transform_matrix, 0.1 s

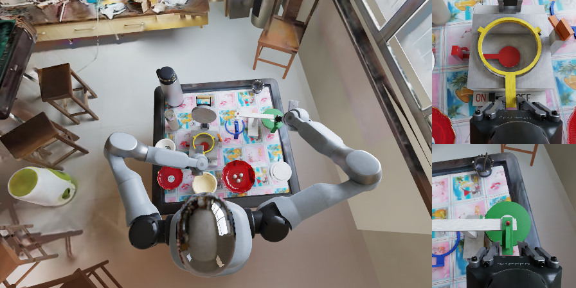R 550 -444 232, 42 -6 -90, -18 -98 -1, 32. L 380 33 102, 34 -4 -94, -12 -99 0, 19. Camera 19 -27 1361, 34 -2 -94, -8 -100 0
right matrix: 0.889 -0.176 0.423 0.550 -0.165 -0.984 -0.063 -0.444 0.427 -0.014 -0.904 0.232; gripper: 0.032
left matrix: 0.934 -0.118 0.337 0.380 -0.111 -0.993 -0.042 0.033 0.340 0.002 -0.940 0.102; gripper: 0.019

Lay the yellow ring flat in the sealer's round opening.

right matrix: 0.889 -0.176 0.423 0.550 -0.165 -0.984 -0.064 -0.444 0.428 -0.013 -0.904 0.232; gripper: 0.033
left matrix: 0.934 -0.132 0.333 0.378 -0.121 -0.991 -0.056 0.034 0.338 0.012 -0.941 0.097; gripper: 0.000
